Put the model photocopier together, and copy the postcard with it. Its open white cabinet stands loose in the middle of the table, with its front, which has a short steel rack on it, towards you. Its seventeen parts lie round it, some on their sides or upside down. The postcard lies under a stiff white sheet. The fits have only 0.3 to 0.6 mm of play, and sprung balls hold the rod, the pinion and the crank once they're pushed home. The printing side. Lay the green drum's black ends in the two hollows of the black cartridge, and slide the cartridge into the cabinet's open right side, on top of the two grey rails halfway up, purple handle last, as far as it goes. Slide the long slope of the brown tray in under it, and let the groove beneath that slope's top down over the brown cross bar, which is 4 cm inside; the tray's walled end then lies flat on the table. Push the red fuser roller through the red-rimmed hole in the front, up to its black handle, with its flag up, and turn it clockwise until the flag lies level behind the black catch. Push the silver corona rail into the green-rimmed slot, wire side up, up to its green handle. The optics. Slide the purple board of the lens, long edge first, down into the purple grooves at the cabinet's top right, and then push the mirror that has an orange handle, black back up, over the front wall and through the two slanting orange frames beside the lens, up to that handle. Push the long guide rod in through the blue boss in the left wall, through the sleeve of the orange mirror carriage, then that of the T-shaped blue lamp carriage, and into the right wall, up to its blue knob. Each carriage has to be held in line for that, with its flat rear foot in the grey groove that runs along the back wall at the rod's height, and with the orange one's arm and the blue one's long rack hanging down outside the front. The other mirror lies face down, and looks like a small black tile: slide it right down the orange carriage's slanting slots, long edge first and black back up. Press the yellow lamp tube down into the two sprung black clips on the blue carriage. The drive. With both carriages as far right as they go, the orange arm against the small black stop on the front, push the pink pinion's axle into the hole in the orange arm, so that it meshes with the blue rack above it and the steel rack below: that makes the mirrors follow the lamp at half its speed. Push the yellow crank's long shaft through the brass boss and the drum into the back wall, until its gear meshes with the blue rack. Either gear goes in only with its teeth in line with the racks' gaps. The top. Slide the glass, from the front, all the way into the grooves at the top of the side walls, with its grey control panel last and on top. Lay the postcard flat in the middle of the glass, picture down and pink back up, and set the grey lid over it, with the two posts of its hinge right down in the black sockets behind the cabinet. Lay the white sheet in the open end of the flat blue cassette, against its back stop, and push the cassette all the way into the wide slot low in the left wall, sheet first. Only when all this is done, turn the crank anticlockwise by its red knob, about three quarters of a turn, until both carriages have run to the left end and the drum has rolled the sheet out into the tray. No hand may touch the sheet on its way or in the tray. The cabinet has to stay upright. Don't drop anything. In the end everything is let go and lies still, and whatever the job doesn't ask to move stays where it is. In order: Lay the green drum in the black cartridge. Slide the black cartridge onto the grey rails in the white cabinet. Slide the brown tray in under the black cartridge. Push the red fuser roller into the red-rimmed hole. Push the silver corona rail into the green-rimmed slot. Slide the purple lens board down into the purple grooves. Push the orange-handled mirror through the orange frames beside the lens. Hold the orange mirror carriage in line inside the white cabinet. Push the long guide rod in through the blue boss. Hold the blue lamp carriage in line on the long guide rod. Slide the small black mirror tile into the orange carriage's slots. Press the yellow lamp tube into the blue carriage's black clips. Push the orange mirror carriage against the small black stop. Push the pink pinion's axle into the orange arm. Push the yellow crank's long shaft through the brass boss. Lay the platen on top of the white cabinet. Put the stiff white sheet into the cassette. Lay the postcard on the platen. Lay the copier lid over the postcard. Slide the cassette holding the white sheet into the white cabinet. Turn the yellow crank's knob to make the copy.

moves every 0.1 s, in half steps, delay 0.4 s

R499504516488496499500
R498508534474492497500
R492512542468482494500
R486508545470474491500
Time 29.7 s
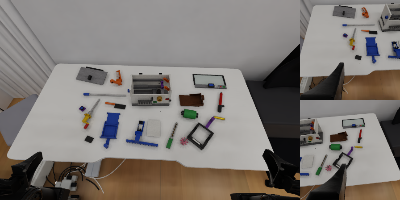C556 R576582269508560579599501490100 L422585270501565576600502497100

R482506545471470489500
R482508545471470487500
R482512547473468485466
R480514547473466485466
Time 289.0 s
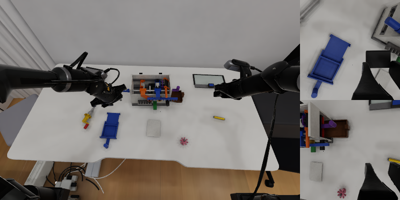C556 R568620336476589539597525503029 L462631336511595529586476545035

L548482536479458481490
L548484536479460479490
L548486536477460479490
L548488538477460479490
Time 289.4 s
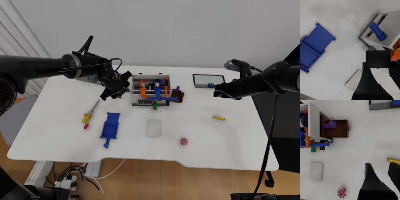C556 R568620336476589539597525503029 L471626344515596523567473569035

L546488538475460479490
L546490540475462479490
L544494542473462477490
L546498542471464477490
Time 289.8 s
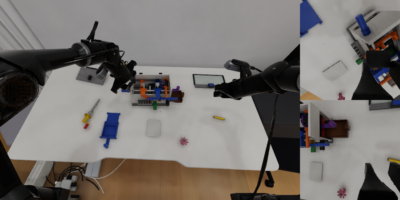C556 R568620336476589539597525503029 L480623350522596517546475585035

L546502544471464477490
L542516540471468479490
L536528534473472481490
L527532529477478485490
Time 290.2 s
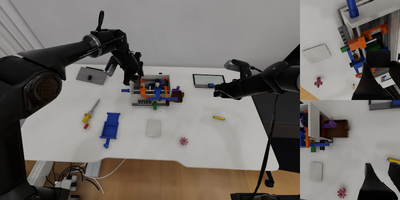C556 R568620336476589539597525503029 L488620356530595511527481594035

L517526519484486491490
L505526512490490494490
L494526510494494496490
L492526510498496496490
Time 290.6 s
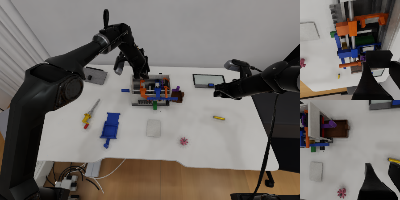C556 R568620336476589539597525503029 L496622363539592503508493599035

L492526510
L494526510500496498490
L495528512
L493528512
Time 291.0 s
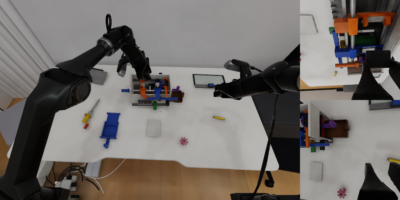C556 R568620336476589539597525503029 L498626364542591500503499600035

L493526512498498498490
L494520510
L494514508
L494506508
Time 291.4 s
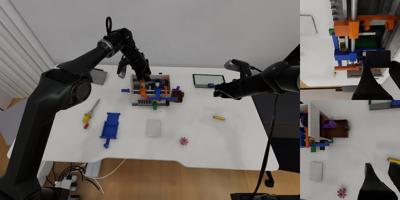C556 R568620336476589539597525503029 L497628364542591499502500600035

L496504508
L496504508
L496504508
L498504506
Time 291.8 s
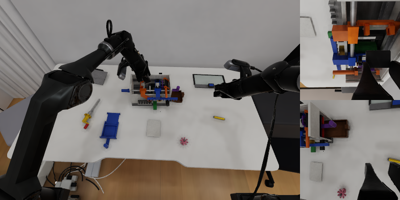C556 R568620336476589539597525503029 L497631365542591499501501600035

L498504504
hold
hold
hold
hold
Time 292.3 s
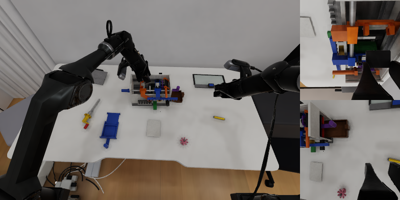C556 R568620336476589539597525503029 L497631365543590499501501600035

hold
hold
hold
hold
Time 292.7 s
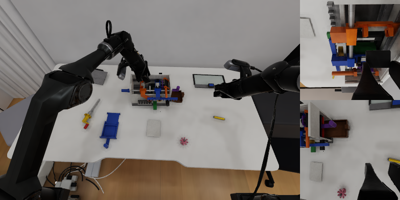C556 R568620336476589539597525503029 L496631366543590499501501600035

L498506500
L494510500
L492514498
L488518499
L486516499
L488508503
L492500502
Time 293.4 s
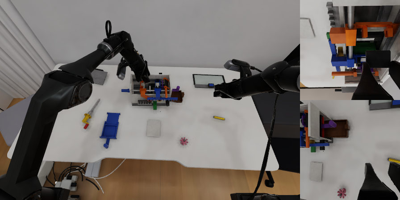C556 R568620336476589539597525503029 L496632366543590499501501600035

L496494504
L498492502
L500490502
L500492502
